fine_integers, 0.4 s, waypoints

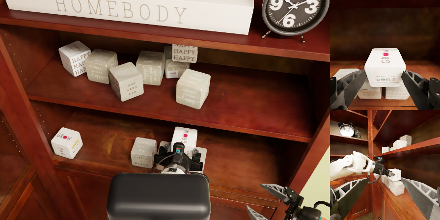R 279 -237 190, 58 81 9, 81 -58 0, 85. L 487 -52 132, 91 -18 -38, -19 -98 0, 75. Camera -112 -11 889, 72 2 -70, 3 -100 0
27868,-23710,18998,-15686,-8034,-17119,8540,48654,-5240,13165,25117,-2469,16864,7514

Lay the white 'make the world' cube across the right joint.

27858,-23690,18992,-15675,-8049,-17138,8540,48653,-4853,12805,25148,-2320,16875,6338
